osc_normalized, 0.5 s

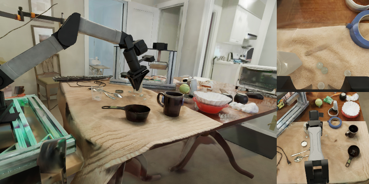R 561 57 50, 49 -1 -87, -4 -100 -1, 33. Camera 204 -655 232, 45 86 -25, 89 -45 8

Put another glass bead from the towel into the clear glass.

[-0.008, 0.016, -0.049, -0.001, 0.024, 0.006, 0.13]
